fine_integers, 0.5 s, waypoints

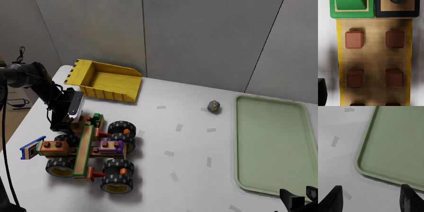R 195 -242 215, 67 23 -70, 32 -95 0, 51. L 369 374 27, 4 -25 -97, -99 -14 0, 89. Camera -20 -9 693, 61 14 -78, 22 -97 0
19521,-24150,21513,-27540,-4541,-11511,5062,36871,37372,2668,22351,-19375,2934,8904

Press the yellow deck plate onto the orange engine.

19522,-24156,21518,-27534,-4544,-11498,5068,37001,36869,1802,22259,-19509,2956,4932
